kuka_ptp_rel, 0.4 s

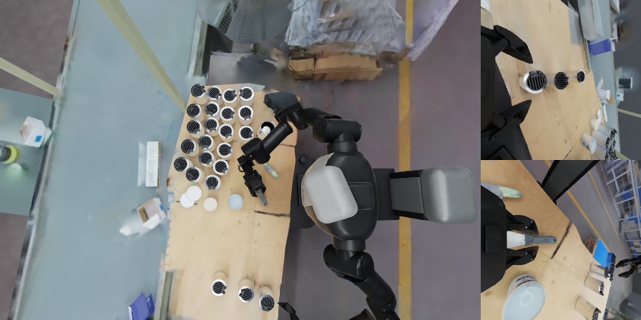R joints -15 -30 42 -107 16 15 82, 262 4 121, -32 61 -73, 89 45 -2, 32. L joints 55 40 50 -89 26 5 -59, 217 598 160, 64 -31 -71, -44 -90 0, 92. Camera 370 -29 1425, 0 -12 -99, -100 2 0

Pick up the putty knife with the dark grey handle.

R: PTP_REL {A1 3.55, A2 0.33, A3 -2.15, A4 -8.08, A5 2.14, A6 10.81, A7 -3.03}
R: GRIP(7.8)
L: GRIP(92.4)
